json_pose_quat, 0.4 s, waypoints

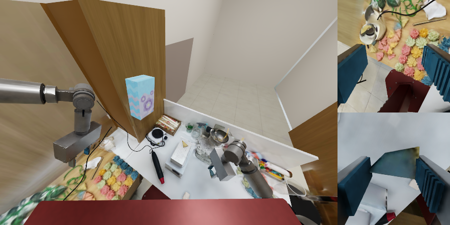R 221 -289 165, -11 11 -99, -99 -5 11, 43. L 225 393 402, -26 42 -87, 92 -16 -35, 57. Base. Camera 59 -2 855, 72 -2 -70, -1 -100 1
{"right": {"position": [0.221, -0.289, 0.165], "rotation": [0.002, -0.720, 0.690, 0.080], "gripper": 0.043}, "left": {"position": [0.225, 0.393, 0.402], "rotation": [0.255, -0.760, -0.597, -0.031], "gripper": 0.057}, "base": [0.000, 0.000, 0.000]}

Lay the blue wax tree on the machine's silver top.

{"right": {"position": [0.253, -0.248, 0.206], "rotation": [0.013, -0.808, 0.589, 0.032], "gripper": 0.037}, "left": {"gripper": 0.056}, "base": [0.000, 0.000, 0.002]}
